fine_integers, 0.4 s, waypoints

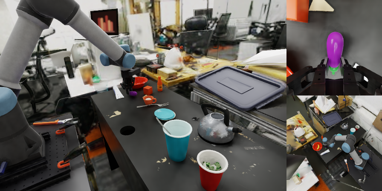R 587 294 32, 0 0 -100, -90 -45 0, 22. Camera 206 -642 462, 42 80 -43, 87 -49 -9
58728,29373,3243,-26697,16525,-10,2185

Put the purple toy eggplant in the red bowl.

58639,29405,8712,-27867,14527,28,6
